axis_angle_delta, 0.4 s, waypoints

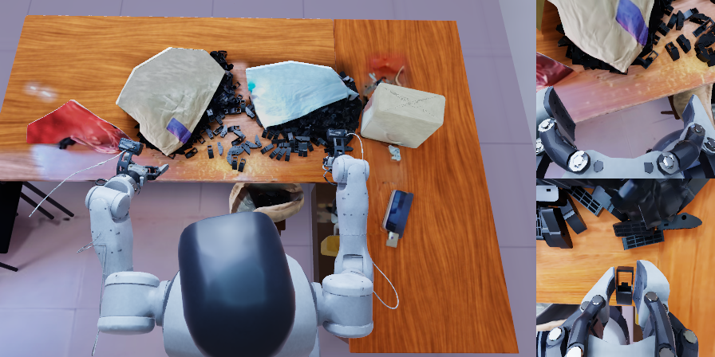R 507 -304 58, 50 5 -86, -1 -100 -7, 20. L 450 336 185, 76 -24 -60, -27 -96 4, 126. Camera 25 -49 1323, 30 -1 -95, 1 -100 1

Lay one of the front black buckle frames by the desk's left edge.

right position: 0.7 -5.1 -0.1; rotation: 0.28 0.82 0.50 2.8; gripper: 0.0
